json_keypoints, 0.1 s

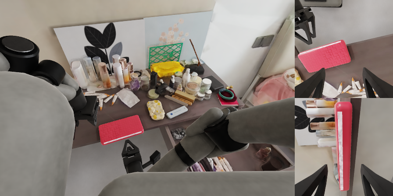R 350 142 20, 94 32 -13, -12 -4 -99, 48. L 335 257 216, -1 0 -100, -2 100 1, 54. Base. Camera 67 60 606, 69 0 -72, -1 -100 -1
{"right": {"points": [237.5, 103.3, 35.2, 354.4, 142.9, 53.5, 346.0, 140.2, -14.2]}, "left": {"points": [335.7, 256.2, 335.6, 334.1, 293.8, 215.7, 335.9, 219.8, 215.4]}, "base": [0.0, 0.0, 0.000]}

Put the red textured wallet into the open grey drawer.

{"right": {"points": [240.8, 104.7, 32.8, 357.3, 144.5, 54.5, 349.9, 142.1, -15.2]}, "left": {"points": [335.6, 255.8, 336.2, 334.2, 294.1, 216.4, 335.9, 218.6, 216.0]}, "base": [-0.1, 0.0, 0.000]}
